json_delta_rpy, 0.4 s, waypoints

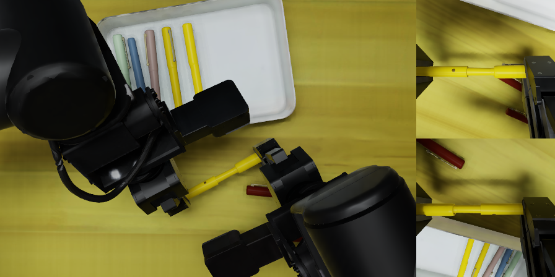R 290 -68 76, 40 24 -88, 78 41 47, 13. L 230 55 81, -42 -21 -88, -78 -42 47, 12. Camera 300 2 698, 2 2 -100, 0 -100 -2

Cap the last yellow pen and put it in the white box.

{"right": {"position": {"x": -1.1, "y": 3.4, "z": -4.1}, "rotation": {"roll": 0.1, "pitch": 0.1, "yaw": 0.1}, "grip": 0.00}, "left": {"position": {"x": 0.4, "y": 0.5, "z": -0.2}, "grip": 0.00}}
